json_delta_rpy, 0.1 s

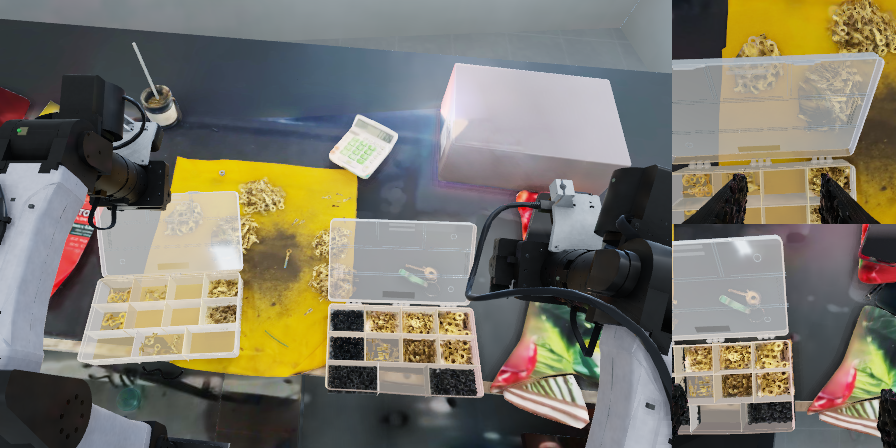R 272 -281 311, 45 -1 -89, -2 -100 0, 94. L 373 272 241, 37 3 -93, 10 -100 1, 38. Camera 42 -37 800, 49 2 -87, 9 -100 2

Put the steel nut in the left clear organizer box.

{"left": {"position": {"x": 7.8, "y": -0.3, "z": -5.9}, "rotation": {"roll": -0.1, "pitch": 0.5, "yaw": 0.6}}}
